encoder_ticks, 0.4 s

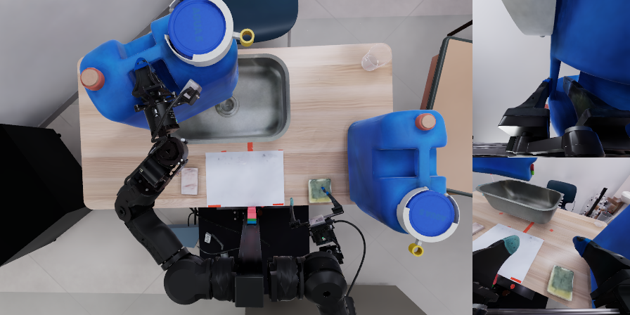R joints -66 20 12 117 4 10 27, 158 -175 208, 92 29 -25, 33 -94 13, 94. L joints -85 -37 52 86 8 -36 63, 491 219 562, 95 30 -3, -4 1 -100, 16. Camera 304 0 1214, -2 5 -100, -3 -100 -4
1293,2280,2183,3374,2088,2167,2361,94,1084,1630,2644,3025,2138,1642,2763,16

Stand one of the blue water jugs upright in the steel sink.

1293,2280,2183,3374,2088,2167,2361,94,1030,1650,2683,3089,2061,1661,2754,0
